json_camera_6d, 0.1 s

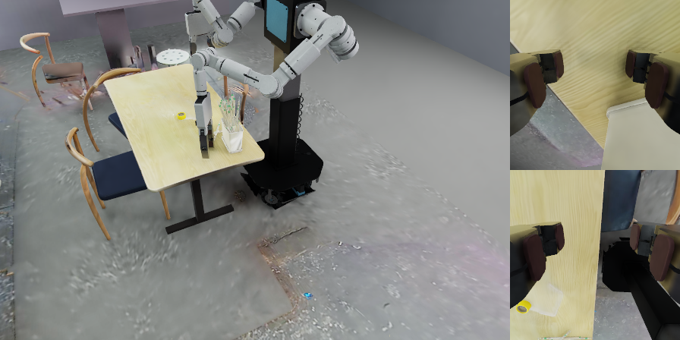R -323 -700 2278, 1 74 67, 89 -32 33, 101. L -232 -98 1825, 4 85 52, 14 -52 84, 101. Camera 1186, 0 -74 -67
{"right": {"position": [-0.323, -0.700, 2.278], "rotation": [-0.461, -0.594, 0.659, 0.887, -0.317, 0.335], "gripper": 0.101}, "left": {"position": [-0.232, -0.098, 1.825], "rotation": [-0.989, -0.042, 0.140, 0.142, -0.519, 0.843], "gripper": 0.101}}

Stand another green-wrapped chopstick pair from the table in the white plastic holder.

{"right": {"position": [-0.322, -0.700, 2.279], "rotation": [-0.461, -0.594, 0.659, 0.887, -0.318, 0.335], "gripper": 0.101}, "left": {"position": [-0.232, -0.102, 1.830], "rotation": [-0.988, -0.040, 0.147, 0.146, -0.526, 0.838], "gripper": 0.101}}
